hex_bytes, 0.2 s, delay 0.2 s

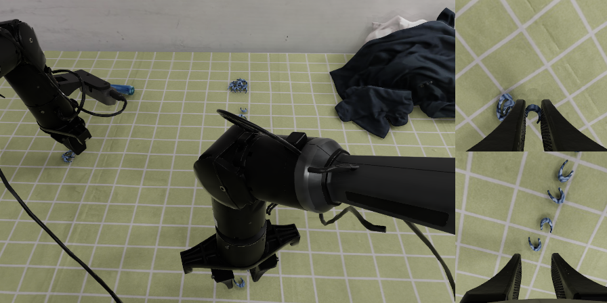R 14 487 227, 2 100 -1, 97 -1 26, 28. L -276 488 473, 9 99 9, 78 -1 -62, 11. Camera 525, -1 73 68, 100 1 0

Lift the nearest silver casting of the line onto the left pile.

81B803898800800800B7C7F37EA81D800800800FFF
